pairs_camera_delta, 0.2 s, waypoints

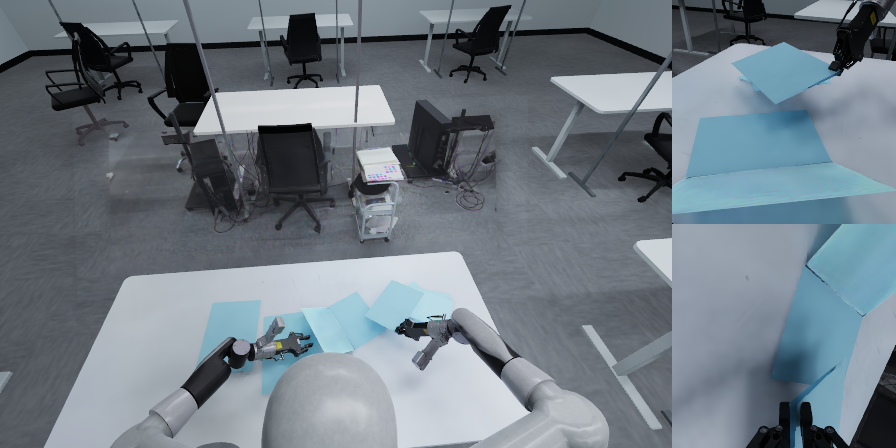R 237 395 1136, -65 28 70, -59 -77 -24, 8. L -106 440 1148, 85 4 53, 40 61 -68, 25. Camera 1183, -2 -70 -71

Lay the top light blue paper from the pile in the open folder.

R: position x=+6 y=+19 z=-14 rotation rx=+0.2 ry=-6.5 rz=-6.2 grip=-8 | L: position x=+0 y=+0 z=+0 grip=-1
